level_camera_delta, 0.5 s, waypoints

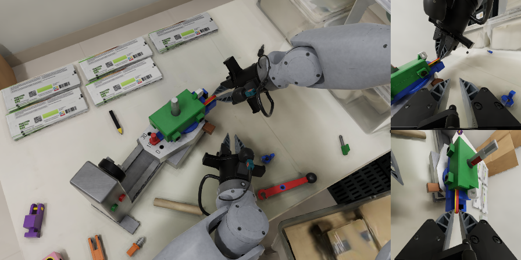R 52 694 453, -69 71 13, -53 -62 58, 8. L 86 724 348, 0 33 94, 95 28 -10, 18. Camera 809, 0 89 46, 100 0 0

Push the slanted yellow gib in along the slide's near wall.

R512501512501502499492 L500500500500500500501
